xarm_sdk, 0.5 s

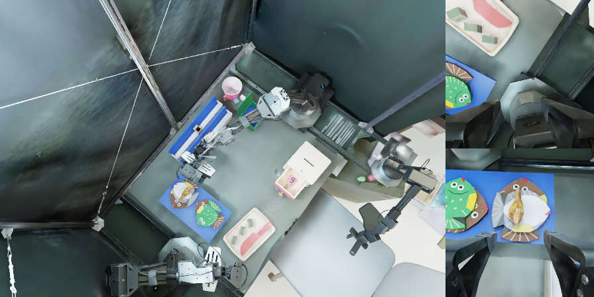R 179 150 174, -5 65 -76, 100 6 -1, 57. L -103 365 234, 0 0 -100, -50 86 1, 52. Camera -40 195 1511, 14 -17 -97, -78 -62 -1
right.set_servo_cartesian([179.3, 150.2, 174.1, -179.0, -40.9, 93.0])
right.set_gripper_position(794)
left.set_servo_cartesian([-103.4, 364.6, 234.3, 179.7, -0.1, -149.7])
left.set_gripper_position(727)

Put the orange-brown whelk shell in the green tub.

right.set_servo_cartesian([190.7, 156.5, 182.4, -179.5, -42.1, 93.9])
right.set_gripper_position(811)
left.set_servo_cartesian([-103.5, 364.6, 234.4, 179.6, -0.2, -149.8])
left.set_gripper_position(731)
